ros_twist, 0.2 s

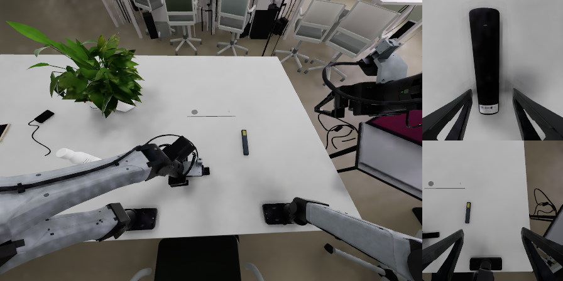R 275 -349 317, 49 1 -87, 3 -100 0, 98. L 163 109 21, 0 -18 -98, -100 -7 2, 67. Camera 61 8 564, 44 -3 -90, -3 -100 2

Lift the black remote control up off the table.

right_twist: {linear: {x: 0.000, y: 0.000, z: 0.000}, angular: {x: 0.00, y: 0.00, z: 0.00}}
right_gripper: {position: 0.098}
left_twist: {linear: {x: 0.000, y: 0.000, z: -0.005}, angular: {x: 0.01, y: 0.01, z: -0.01}}
left_gripper: {position: 0.066}
